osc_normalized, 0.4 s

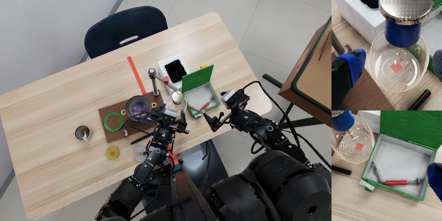R 206 -216 190, 75 24 -62, 31 -95 0, 92. L 259 -82 126, 67 -63 -39, -68 -73 0, 68. Camera 144 1 770, 18 -8 -98, -41 -91 0

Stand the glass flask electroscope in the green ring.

[0.000, 0.000, 0.000, 0.000, 0.000, 0.000, -1.00, 0.124, -0.138, -0.076, 0.000, 0.000, 0.000, -0.49]
